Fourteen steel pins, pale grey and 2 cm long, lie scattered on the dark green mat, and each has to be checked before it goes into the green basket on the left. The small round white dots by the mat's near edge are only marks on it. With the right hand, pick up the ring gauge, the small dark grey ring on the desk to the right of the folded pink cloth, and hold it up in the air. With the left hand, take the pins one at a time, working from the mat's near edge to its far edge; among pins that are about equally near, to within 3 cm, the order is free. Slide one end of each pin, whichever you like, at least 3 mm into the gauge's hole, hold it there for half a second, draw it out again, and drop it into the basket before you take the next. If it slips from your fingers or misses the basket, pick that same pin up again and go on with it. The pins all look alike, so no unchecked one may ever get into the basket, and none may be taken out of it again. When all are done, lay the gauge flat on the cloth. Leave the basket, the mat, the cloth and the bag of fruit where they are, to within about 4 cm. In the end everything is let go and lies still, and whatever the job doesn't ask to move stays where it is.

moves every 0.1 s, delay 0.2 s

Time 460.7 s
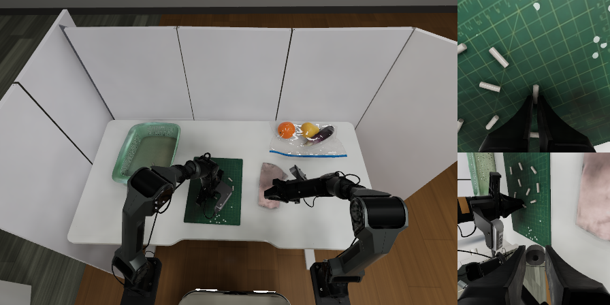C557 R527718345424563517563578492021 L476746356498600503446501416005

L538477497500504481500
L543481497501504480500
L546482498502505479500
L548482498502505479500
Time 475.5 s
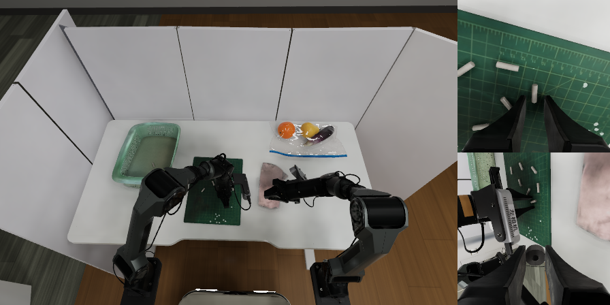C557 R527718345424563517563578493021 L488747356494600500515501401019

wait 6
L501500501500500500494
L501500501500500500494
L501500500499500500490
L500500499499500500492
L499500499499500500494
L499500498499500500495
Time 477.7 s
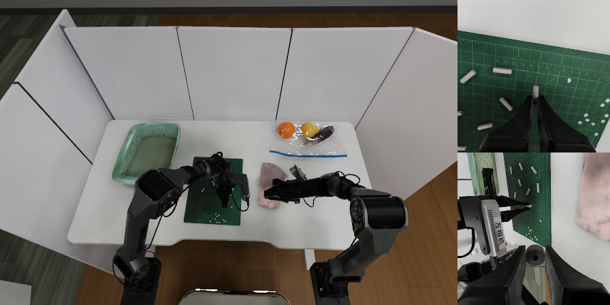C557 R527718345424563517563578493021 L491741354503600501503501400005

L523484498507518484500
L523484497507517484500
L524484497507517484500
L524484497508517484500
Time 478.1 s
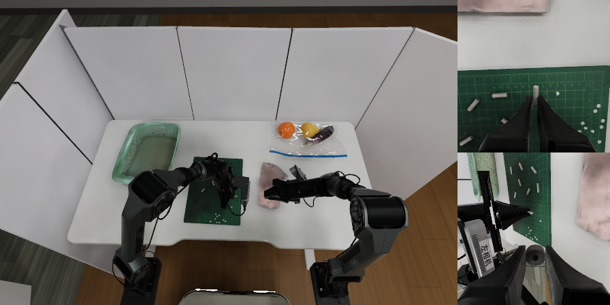C557 R527718345424563517563578493021 L498738352520598502484505401005

L524484497508517484500
L523483497507517484500
L523482497507517484500
L522481498507517484500
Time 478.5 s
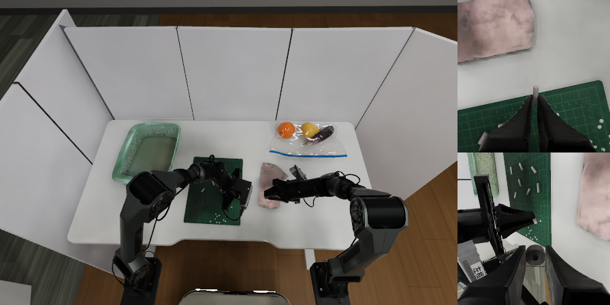C557 R527718345424563517563578493021 L506736349537593501466514407005

L522482498507517484500
L519483499506516486500
L518484499505515487500
L517483499503510491500
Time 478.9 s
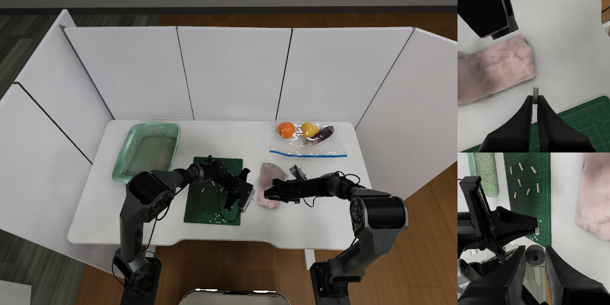C557 R527718345424563517563578493021 L514732348553585498453527416005

L517482500502505494500
L514484500501502497500
L513486498
L508490498
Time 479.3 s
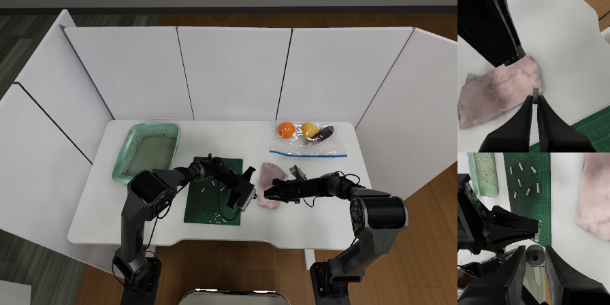C557 R527718345424563517563578493021 L519728348560580495448534422005

L504493498
L502495499
L501495499
L502495499
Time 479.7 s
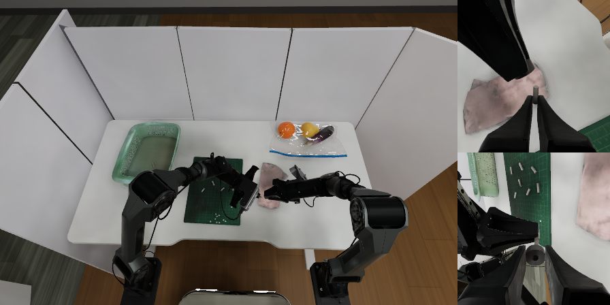C557 R527718345424563517563578493021 L522727348561579495448535422005

L502495499
L501496499
L501497500
L500497500
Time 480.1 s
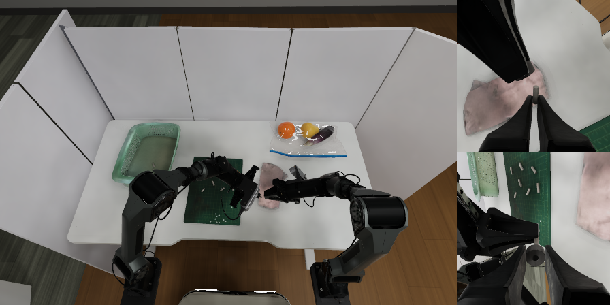C557 R527718345424563517563578493021 L522726348561579494448534422005

L500497500
L500498500
L500498500
hold
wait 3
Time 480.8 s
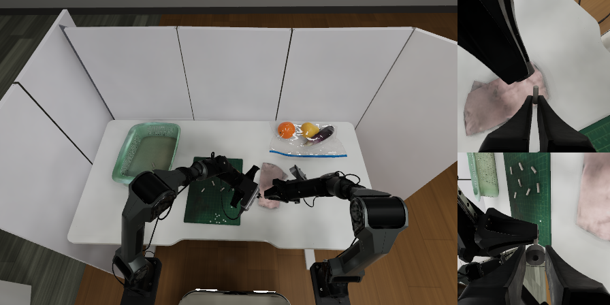C557 R527718345424563517563578493021 L522726348561579494447535422005

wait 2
L504497499
L508494498
L509493499
L508493500
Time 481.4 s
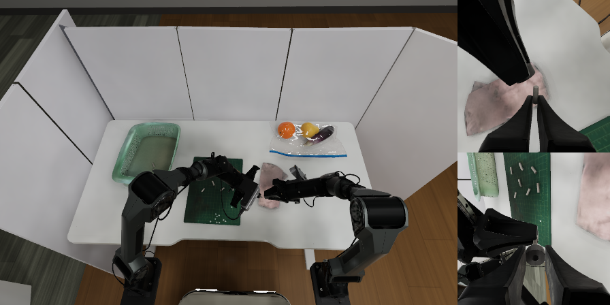C557 R527718345424563517563578493021 L522725347561579494447535422005

L506495500
L506496500
L505497500
L505496500
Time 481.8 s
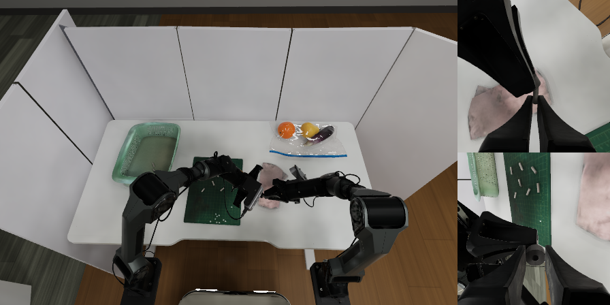C557 R527718345424563517563578492021 L525724347560580494447535422005

L506496501
L506496502
L506496503
L506496504
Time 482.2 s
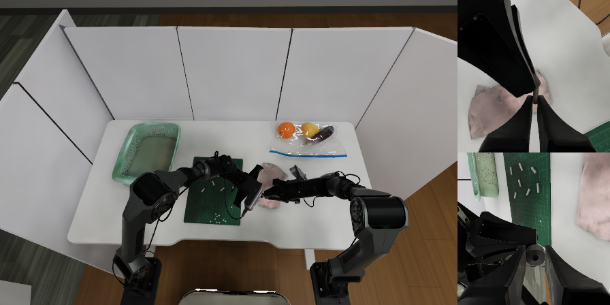C557 R527718345424563517563578492021 L525724347560580494447534423005

L506496504
L506496505
L505496505498497499500
L504497504496494499500
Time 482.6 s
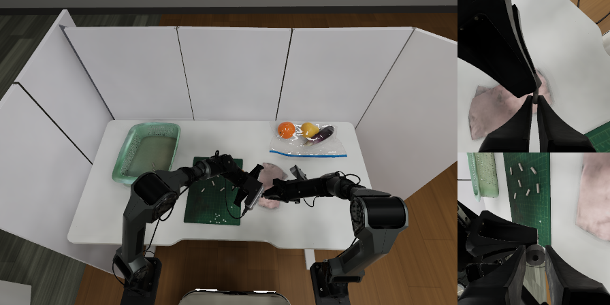C557 R527718345424563517563578492021 L525724347559580494446534423005

L503498501491489500500
L502499500487484501500
L501499498484480501500
L501499497484479501500
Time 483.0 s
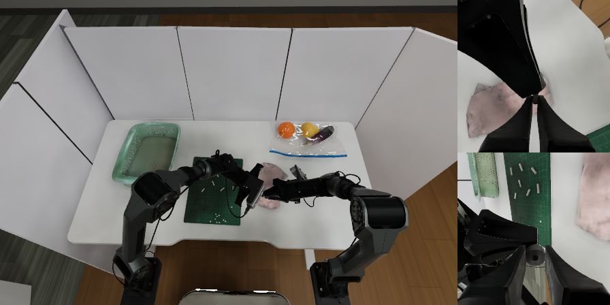C557 R527718345424563517562578492021 L525723348559580494451530418005

L501499495484478501500
L501499494484478502500
L501499495488485501500
L501499497493492500500
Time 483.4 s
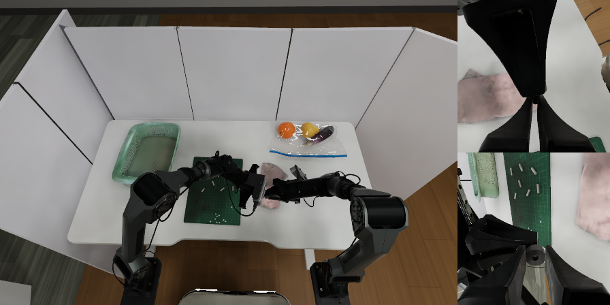C557 R527718345424563517562578492021 L526723346559581493473511404005

L500500499498497500500
hold
hold
hold
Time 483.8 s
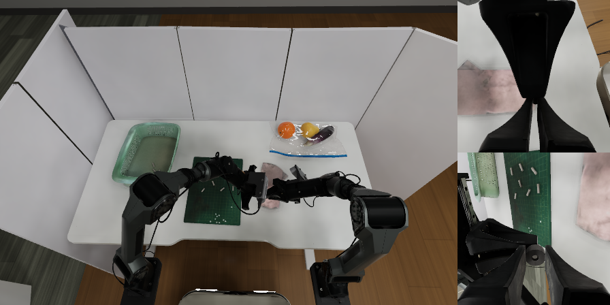C557 R527718345424563517562578492021 L526723345558581493479506402005

hold
hold
hold
L497503500
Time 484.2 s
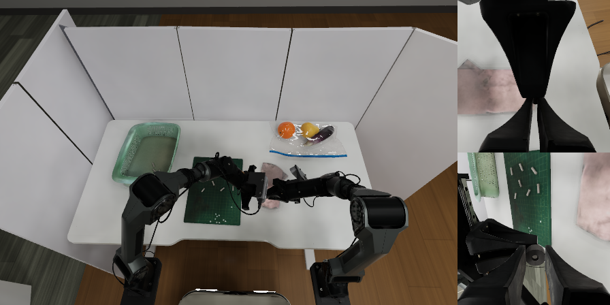C557 R527718345424563517562578492021 L526723345559581493480506402005

L493505501
L482511504499498501500
L471515507499496502500
L462511511498492505500
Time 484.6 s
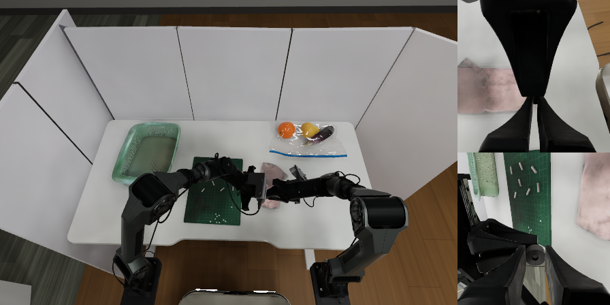C557 R527718345424563517563578493021 L525723345559581493481505402005

L458504517498488507500
L457498521499485507500
L455497522499485508500
L454498521498485509500
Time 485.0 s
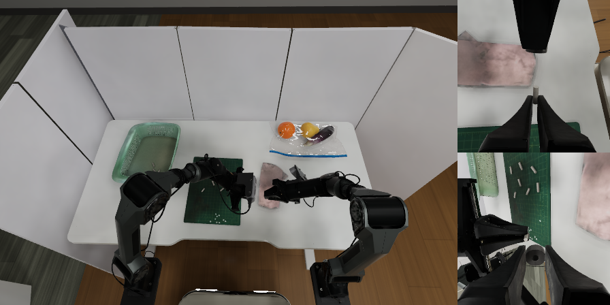C557 R527718345424563517563577493021 L514726346555583495489501401005

L454498520498485509500
L453498518497485510500
L453498516496485510500
L453498516496485509500
